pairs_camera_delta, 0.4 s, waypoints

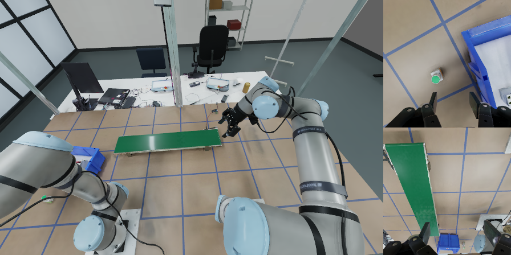R 156 14 761, -48 60 64, 8 76 -65, 88. L -868 306 798, 3 67 74, 40 -68 61, 57. Camera 971, -2 -64 -77

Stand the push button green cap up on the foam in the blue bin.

R: position x=+0 y=+0 z=+0 rotation rx=+0.1 ry=+0.0 rz=+0.0 grip=-1 | L: position x=-12 y=+97 z=+43 rotation rx=+2.6 ry=+1.2 rz=+2.2 grip=-1
